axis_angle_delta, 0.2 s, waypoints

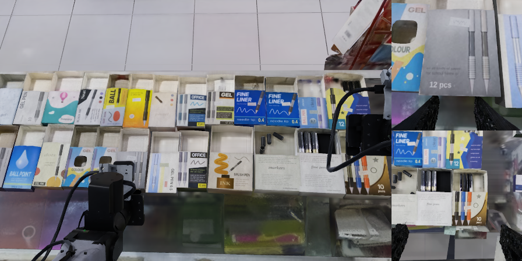R 316 -258 206, 44 -1 -90, -2 -100 0, 94. L 266 225 19, 64 3 -77, 2 -100 -2, 38. Camera -16 19 846, 47 6 -88, 3 -100 -5

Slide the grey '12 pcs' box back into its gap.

right position: 0.0 0.0 0.0; rotation: 0.66 0.55 -0.52 0.1
left position: -0.4 -0.2 5.0; rotation: -0.17 -0.85 -0.50 1.4; gripper: 4.2
